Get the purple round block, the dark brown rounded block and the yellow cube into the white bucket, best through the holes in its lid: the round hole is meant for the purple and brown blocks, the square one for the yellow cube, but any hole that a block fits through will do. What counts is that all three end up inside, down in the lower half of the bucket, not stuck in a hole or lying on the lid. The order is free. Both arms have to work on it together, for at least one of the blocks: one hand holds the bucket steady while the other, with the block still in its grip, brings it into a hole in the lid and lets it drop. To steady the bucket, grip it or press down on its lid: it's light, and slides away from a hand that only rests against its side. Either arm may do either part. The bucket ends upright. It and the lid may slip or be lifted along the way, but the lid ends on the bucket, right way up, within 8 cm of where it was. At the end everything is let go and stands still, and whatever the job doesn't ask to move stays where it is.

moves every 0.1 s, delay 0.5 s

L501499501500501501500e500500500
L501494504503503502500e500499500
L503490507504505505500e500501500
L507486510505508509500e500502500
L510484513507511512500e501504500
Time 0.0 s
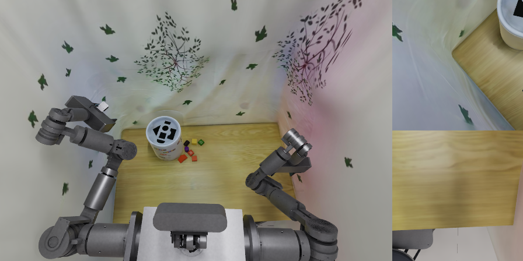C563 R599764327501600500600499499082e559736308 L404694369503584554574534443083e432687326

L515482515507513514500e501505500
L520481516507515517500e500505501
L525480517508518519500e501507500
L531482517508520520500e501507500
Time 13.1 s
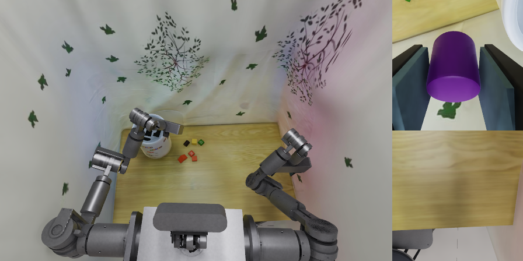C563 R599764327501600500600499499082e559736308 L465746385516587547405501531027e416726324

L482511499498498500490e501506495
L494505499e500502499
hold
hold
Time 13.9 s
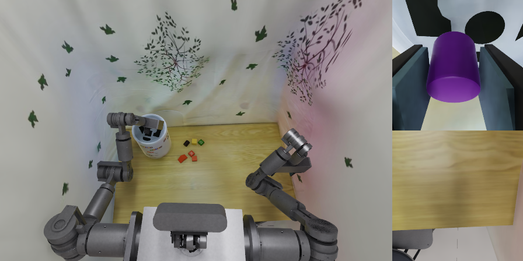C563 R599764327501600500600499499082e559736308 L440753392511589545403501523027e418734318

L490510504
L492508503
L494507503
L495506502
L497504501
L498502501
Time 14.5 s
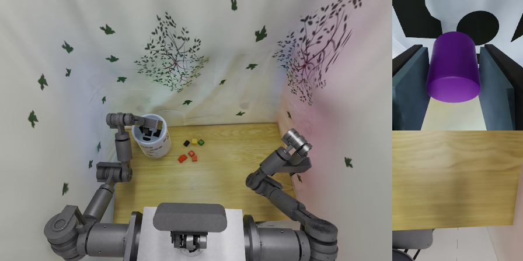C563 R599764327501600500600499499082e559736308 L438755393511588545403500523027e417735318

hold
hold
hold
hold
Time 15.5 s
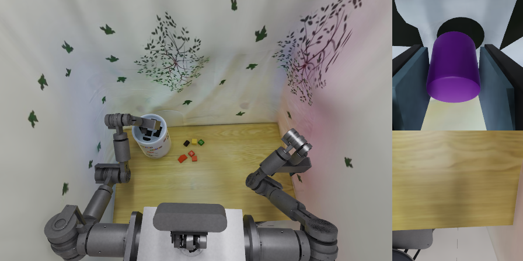C563 R599764327501600500600499499082e559736308 L435758395511589545403500523027e415737317

L499505500
L500505499
L500505500
L500506500
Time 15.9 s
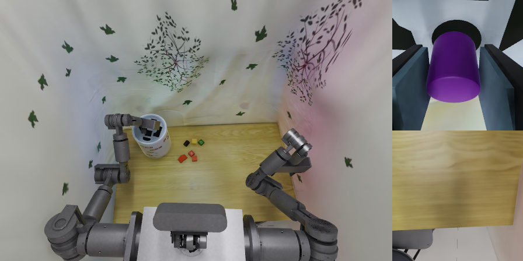C563 R599764327501600500600499499082e559736308 L434760395511589545403500523027e415737317

L500503500
hold
hold
hold
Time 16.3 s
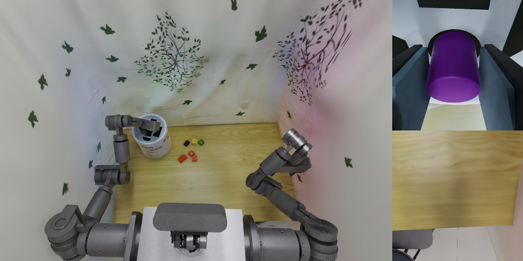C563 R599764327501600500600499499082e559736308 L434762395511589545403501523027e414738316

L500500500500500500514
L500500500500500500513
L500500499500500500505
hold
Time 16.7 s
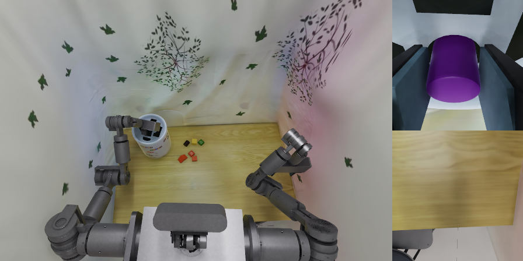C563 R599764327501600500600499499082e559736308 L434763395511589545403501523027e414739316

hold
hold
hold
hold
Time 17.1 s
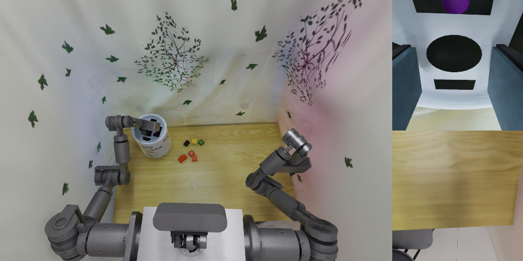C563 R599764327501600500600499499082e559736308 L434763395511589545403501523039e414739316

hold
hold
L501487499
L501474497
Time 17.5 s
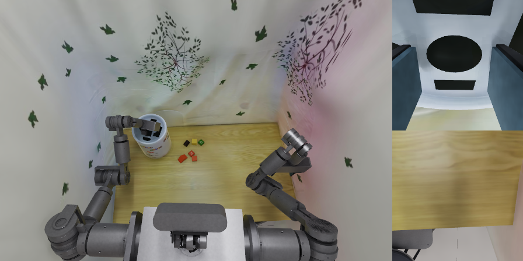C563 R599764327501600500600499499082e559736308 L434763395511589545403501523039e414739316

L515471487502501500500
L528474476503503500500
L536482471503504500500
L539489469504504500500
L542498469504505500500
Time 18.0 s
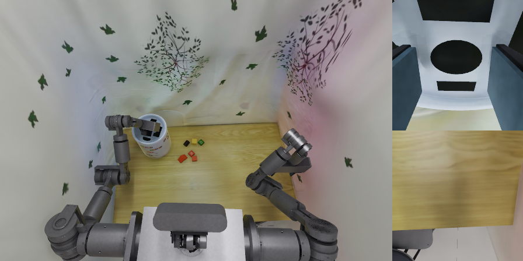C563 R599764327501600500600499499082e559736308 L434761394511589544403501524039e415738316

L543503470504505500500e514513485
L539518477504505500500e506519482
L536531485504505501500
L529541492503504501504
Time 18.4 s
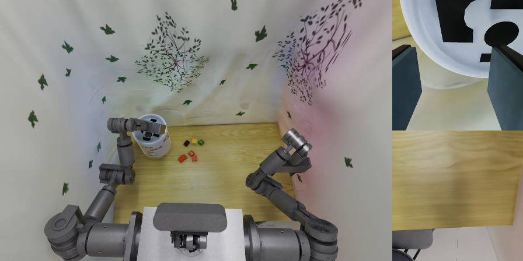C563 R599764327501600500600499499082e559736308 L446750384514587548404500527039e421738315

L523547499503504500500
L519550501502503500500e487521481
L517550503502503500500e485517486
L514551505502503501505
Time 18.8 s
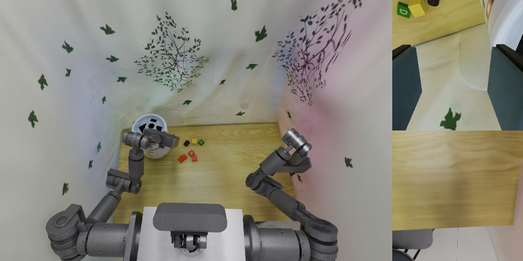C563 R599764327501600500600499499082e559736308 L463754373517583552406498534039e426745306

L513551505502503501505
L504548511
L495545516500501500500
L495532516e488500506
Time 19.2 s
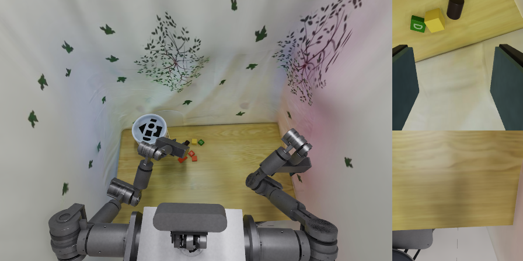C563 R599764327501600500600499499082e559736308 L474774372521580556408496539043e425754296

L497521514e492497509
L497511508
L499502501
hold
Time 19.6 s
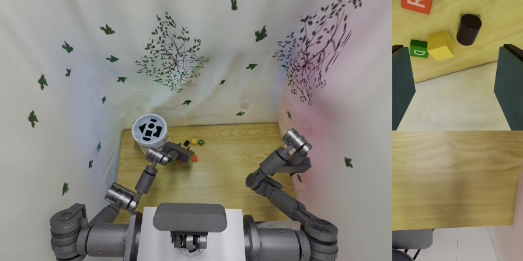C563 R599764327501600500600499499082e559736308 L478795376523579557410495543047e421759291

hold
hold
L501506507
L502512514501501501500
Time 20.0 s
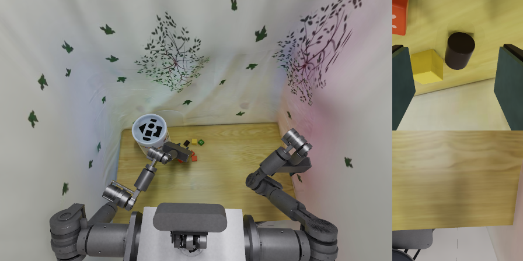C563 R599764327501600500600499499082e559736308 L477804380522580556410495543047e419758293

L503515515
L504516515
L504516513
L504515512
L503511508
L502507505
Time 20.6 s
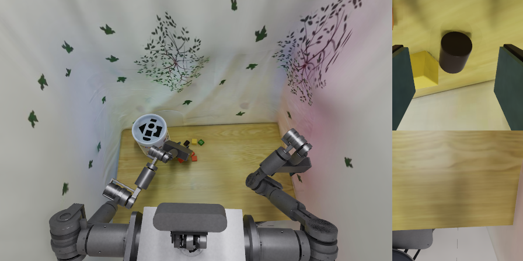C563 R599764327501600500600499499082e559736308 L477808384522579557410494543047e420757295

L501503502500500500468
L500500501500500500468e496498505
L500500501500500500482e496499504
L499500501500500500488
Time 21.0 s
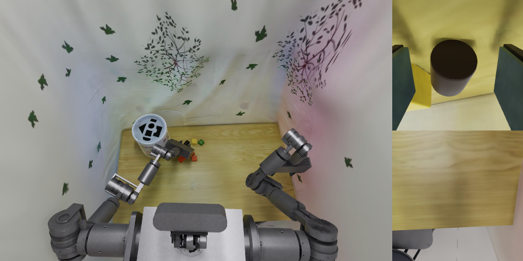C563 R599764327501600500600499499082e559736308 L479814389522579557410494543047e422754299

L500500500500500500488
L500500500500500500488
hold
hold
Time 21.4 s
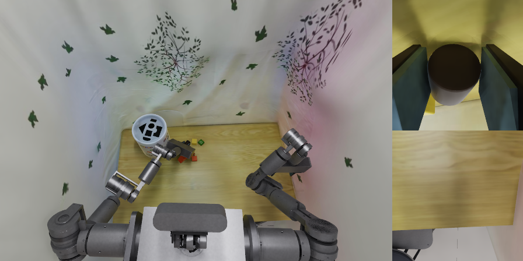C563 R599764327501600500600499499082e559736308 L480816390523579557410494544028e423752300

L501487498
L502474496
L502461492498491494490
L501453488496483488490
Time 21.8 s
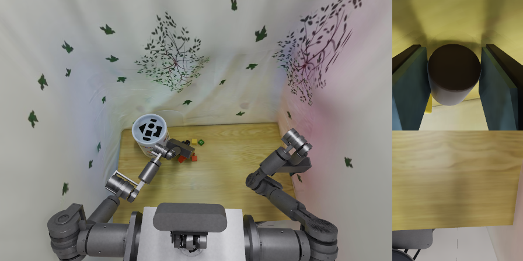C563 R599764327501600500600499499082e559736308 L480816390522579557410494544028e422752301

L502449486496478483490
L501450484495473480490
L500452484494472479490
L500453485494472480490e511494501
L498458488494472480490e509492505
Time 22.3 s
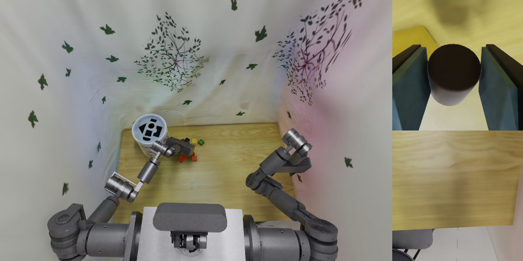C563 R599764327501600500600499499082e559736308 L480802388521579557406500535028e423753300

L494462493494472480490
L494464493494472480490
L494465494494472480490
L495473495495478483490e501490511
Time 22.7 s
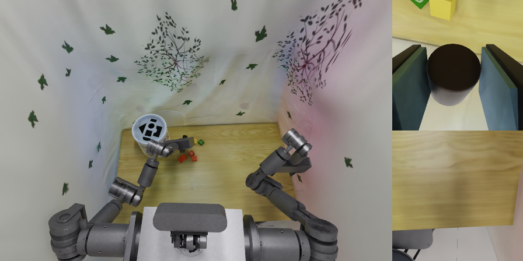C563 R599764327501600500600499499082e559736308 L479781381520579557405530492028e428753296

L496479497497483487490e494493514
L497488500499491494490
L500496500
hold
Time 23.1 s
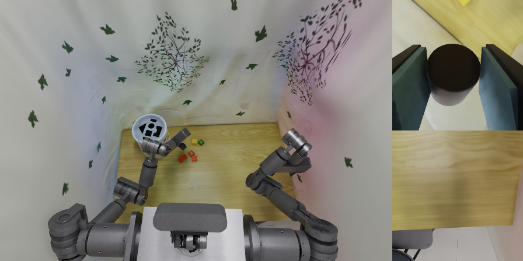C563 R599764327501600500600499499082e559736308 L476765377518580558431552450028e433749297

hold
hold
L500500501500499499490e500500500
L499499502499496495490e500500500
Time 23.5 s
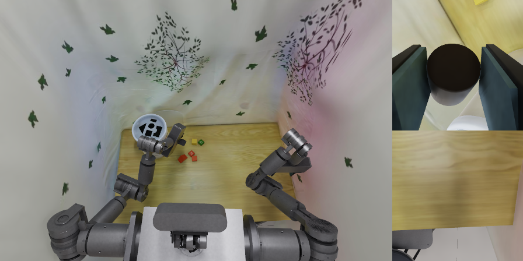C563 R599764327501600500600499499082e559736308 L475758376519579558452559435028e434746300

L496498503497491489490e499501499
L494496506496486483490e499502498
L491496508496483479490e499502497
L488496510495480477490e498503497
L484496511493477474490e497502498
L480495512492475472490e497503497
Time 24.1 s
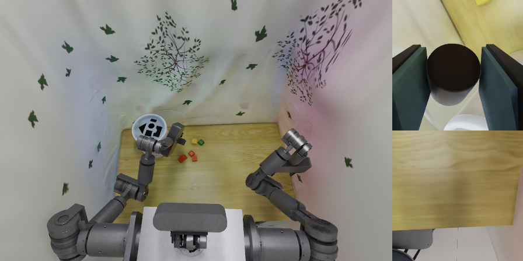C563 R599764327501600500600499499082e559736308 L474757377520579558459560432028e434746300

L475495513492474471490e497503497
L472496513492473470490e496504496
L469498512492473471490e496504496
L467499511492474472490e496504497
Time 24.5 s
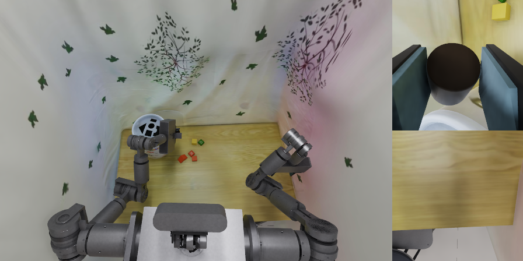C563 R599764327501600500600499499082e559736308 L470755381530575559501561421028e434747299

L466500510492476473490e496503497
L468501509493478476490e496503498
L470502507494480480490e496503497
L474502505496484484490e497503497
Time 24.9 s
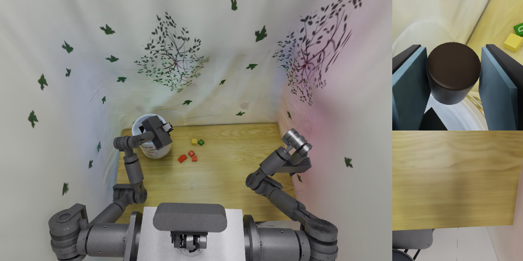C563 R599764327501600500600499499082e559736308 L460752386537568562556537426028e432748298

L481502503497489488490e497502498
L489502501498494493490e498501499
L496501501499497498490e499500500
L499500500
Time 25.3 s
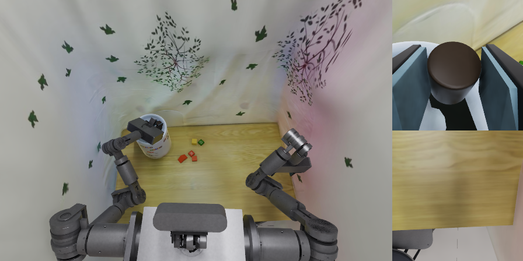C563 R599764327501600500600499499082e559736308 L446752391539562568587501450028e430750297

hold
hold
hold
hold
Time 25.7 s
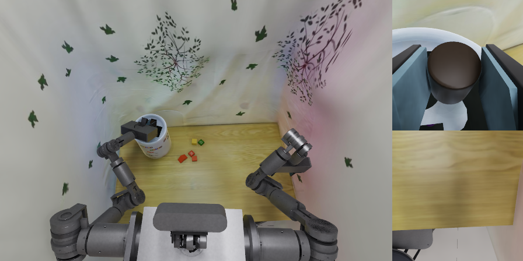C563 R599764327501600500600499499082e559736308 L439753393538559571592485463028e429751296

L496504502
L493509504
L493510504e481509499
L494508503e479510499
L494507502
L495505502
L498503501
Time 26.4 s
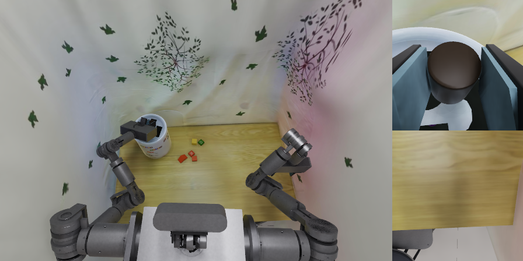C563 R599764327501600500600499499082e559736308 L438754393537559572592485464028e428751296

L499502500
Le492503499
Le493503500
hold
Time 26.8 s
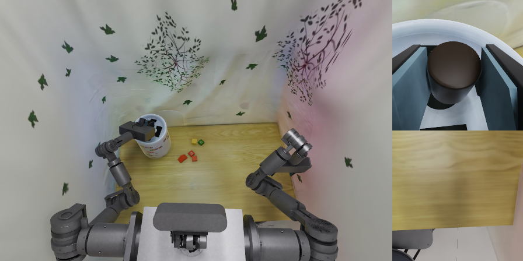C563 R599764327501600500600499499082e559736308 L435757395537559572592485464028e423754296

hold
hold
hold
L499502501
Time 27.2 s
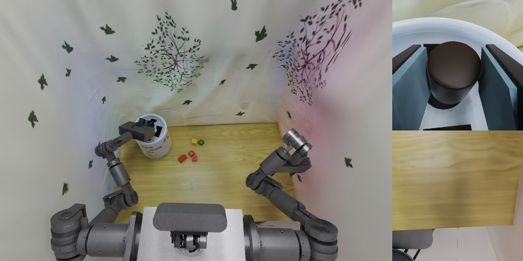C563 R599764327501600500600499499082e559736308 L435757395537559572592485464028e421754296

L499503502
L499503501
L499503501
L499503501
L500504501
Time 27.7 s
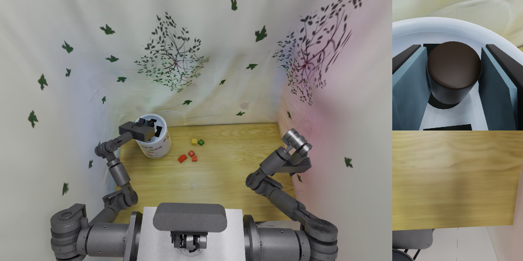C563 R599764327501600500600499499082e559736308 L435758395537559572592485464028e421755296

L500504501
L500504500
L500505500e494504497
L500505499e493504497
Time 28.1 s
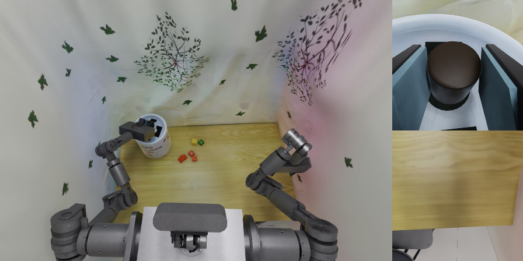C563 R599764327501600500600499499082e559736308 L434759395537559572592485464028e420755295

L499503499
hold
hold
hold
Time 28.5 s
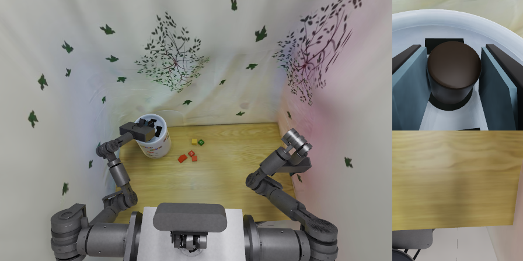C563 R599764327501600500600499499082e559736308 L434761396537559572592485464028e420755295

L504500499
L508500498
L508500498
L509500498
L509500498
L506500498
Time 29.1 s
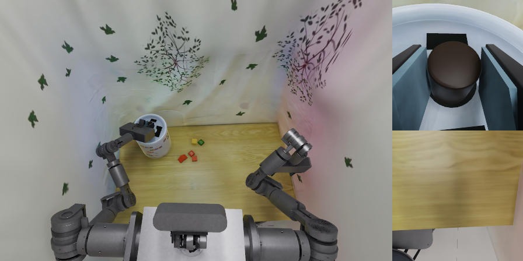C563 R599764327501600500600499499082e559736308 L434762396537559572592485464028e419756294

L505500499
L506500499
L506500498
L505500498
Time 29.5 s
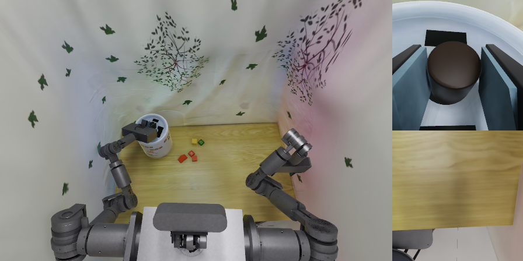C563 R599764327501600500600499499082e559736308 L438762395537559572592485464028e420756293

L503500499
hold
hold
hold
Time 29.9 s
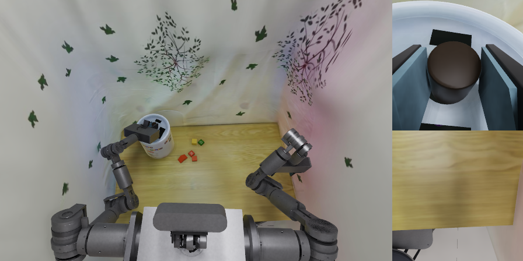C563 R599764327501600500600499499082e559736308 L440762394537559572592485464028e422756292

hold
hold
L500500500500500500514
L500500500500500500513
